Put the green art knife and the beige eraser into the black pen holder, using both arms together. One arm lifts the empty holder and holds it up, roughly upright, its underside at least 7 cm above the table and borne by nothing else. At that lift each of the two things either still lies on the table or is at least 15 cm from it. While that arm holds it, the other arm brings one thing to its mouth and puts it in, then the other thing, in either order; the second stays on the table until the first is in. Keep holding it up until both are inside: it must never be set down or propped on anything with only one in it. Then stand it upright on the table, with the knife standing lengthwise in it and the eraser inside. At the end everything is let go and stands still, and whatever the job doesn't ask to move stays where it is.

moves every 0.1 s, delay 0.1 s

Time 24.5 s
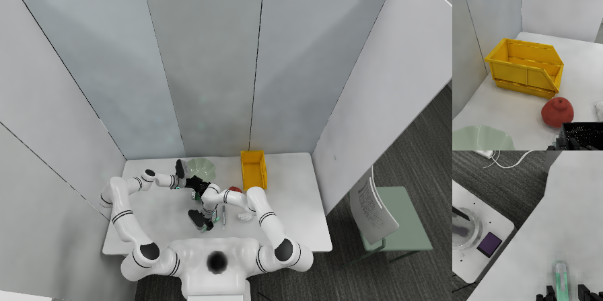C556 R470834357485598487437501577032e528735349 L472797402570567525534500406004e397704345

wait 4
R497504498
R494507496
R494508495
R495508495
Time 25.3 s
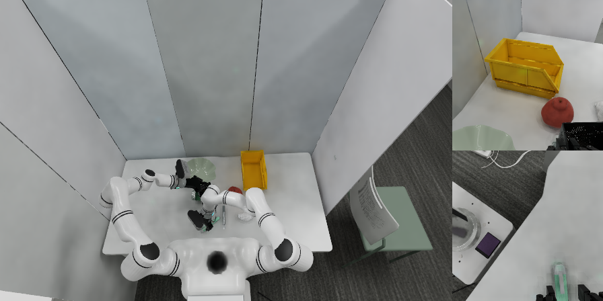C556 R468835357485598488437500578032e527736348 L472797402570567525534500406004e397704345

R496507497
R497506497
R498503497
R498504497e496495501
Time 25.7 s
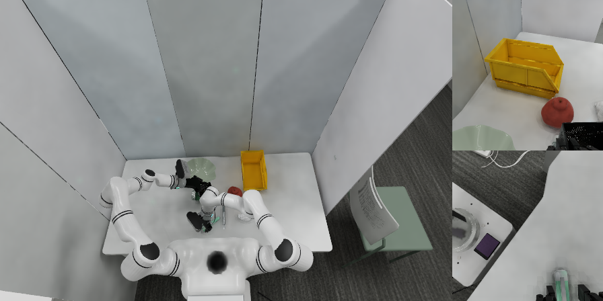C556 R467838356485598488437500578032e524737346 L472797402570567525534500406004e397704345

R499506498e494495500
R497502501
R499503500
R498505498
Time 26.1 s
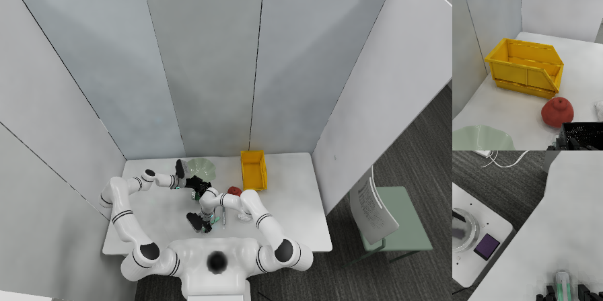C556 R467839356485598488437500578032e523736346 L472797402570567525534500406004e397704345

R499504498
R499501498500500500469
R499500499500500500469
R500500500500500500481
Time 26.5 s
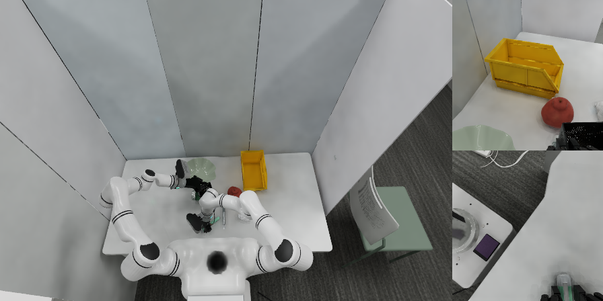C556 R467841355485598488437500578018e522736346 L472797402570567525534500406004e397704345

R500501500500500500486
R500500499500499500486
R500500499500500500486
hold
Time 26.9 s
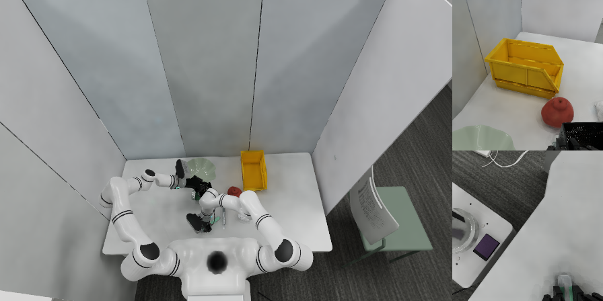C556 R467841355485598488437500577015e522736346 L472797402570567525534500406004e397704345

hold
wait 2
R500487501500500501490
R500474501500501502490
R501460505500505508490
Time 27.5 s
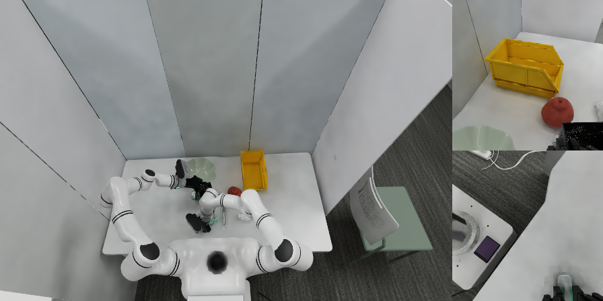C556 R466837354484598487437500578015e526735348 L472797402570567525534500406004e397704345

R503452508499508514490
R505449512499511517490
R505449514499512517490
R504449513499511517490
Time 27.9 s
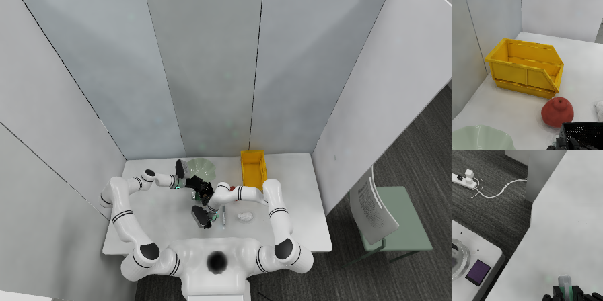C556 R465818355463592488447490584016e546730355 L472797402570567525534500406004e397704345

R505449514499511517490
R506450514499511517490
R506451515498511517490
R506452518498511517490e541507482
